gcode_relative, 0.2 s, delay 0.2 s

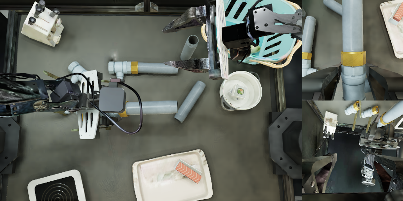R 191 -47 288, 0 85 -53, -99 -6 -10, 58. L 84 70 131, -2 -57 -82, -100 0 3, 36. Camera 15 -5 734, 15 -2 -99, 1 -100 2

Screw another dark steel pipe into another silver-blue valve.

T1 G91 G1 X0.1 Y0.4 Z0.0 A-0.5 B-11.3 C7.1 S59.0
T2 G91 G1 X-20.3 Y-6.8 Z-19.3 A3.5 B-0.1 C0.0 S0.0
